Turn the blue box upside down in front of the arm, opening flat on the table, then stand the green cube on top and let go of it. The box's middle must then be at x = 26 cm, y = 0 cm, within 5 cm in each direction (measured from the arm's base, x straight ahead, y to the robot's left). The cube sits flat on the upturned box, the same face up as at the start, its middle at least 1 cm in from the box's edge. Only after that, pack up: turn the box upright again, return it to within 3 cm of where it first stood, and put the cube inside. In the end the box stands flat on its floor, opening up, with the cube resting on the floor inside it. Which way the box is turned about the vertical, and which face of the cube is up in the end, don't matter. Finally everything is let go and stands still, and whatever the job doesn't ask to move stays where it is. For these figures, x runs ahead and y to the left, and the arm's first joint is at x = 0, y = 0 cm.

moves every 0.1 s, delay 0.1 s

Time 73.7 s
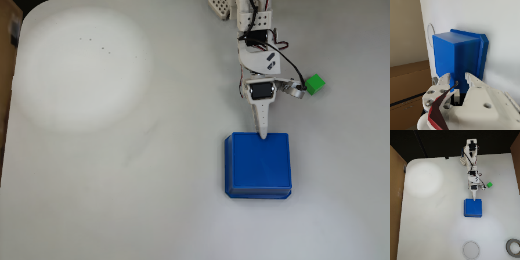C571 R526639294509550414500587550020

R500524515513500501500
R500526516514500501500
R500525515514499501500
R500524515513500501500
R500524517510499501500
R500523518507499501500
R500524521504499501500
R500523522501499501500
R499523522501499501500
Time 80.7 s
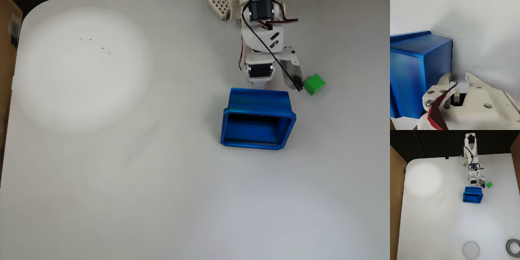C571 R525643312506588453501547588019

hold
R501496507496499499500
R501491514491499498500
R498485522492503497521
R495480525495506495521
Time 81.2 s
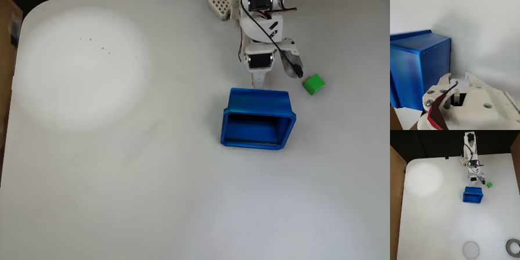C571 R525639317507584446503554584025

R496484513499506497536
R498490501502504498525
R499496493507503500537
R500499488509501501525
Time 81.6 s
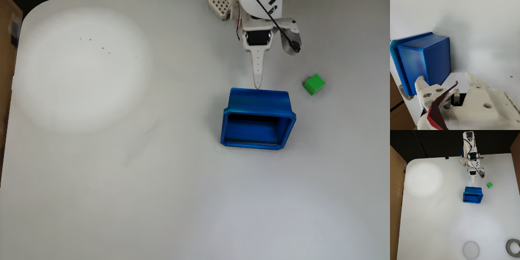C571 R524634320507584446509554584063

R501501483512501502537
R501502481514501502525
R500503482516500503518
R498505484519500503506
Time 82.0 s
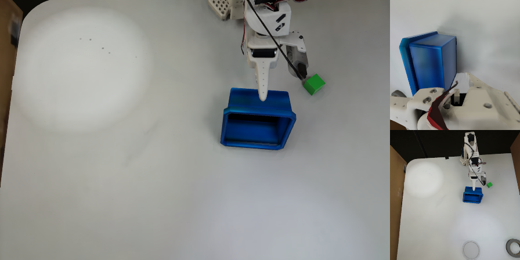C571 R525633312505592462509538592106

R498504488515500503500
R498505491511500502500
R497504496506501501460
R497503499503501500460
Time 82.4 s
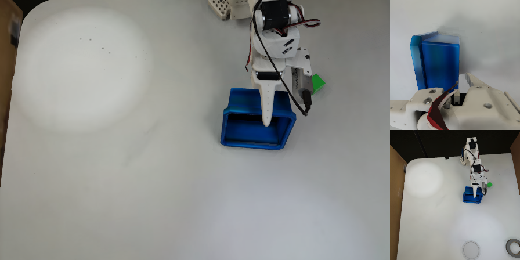C571 R525634308502597476508524597098

R498502501502501500460
R498502501501501500460
R498502501502500500460
R497506503504500501460
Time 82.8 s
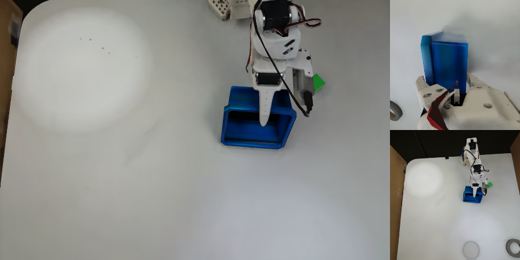C571 R525632307502596473509527596059

R498505503503500500460
R498504503503501500460
R498493502495501499490
R499481500487500498490
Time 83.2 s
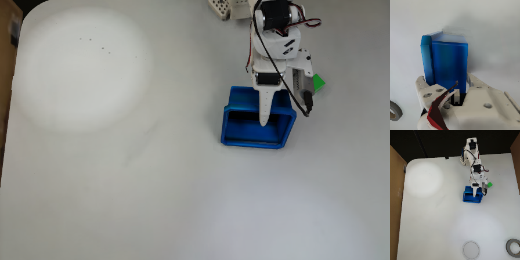C571 R525632308502596472509527596059

R500473498483500498490
R501468495480500498490
R501473493482499498490
R501483495489499499490
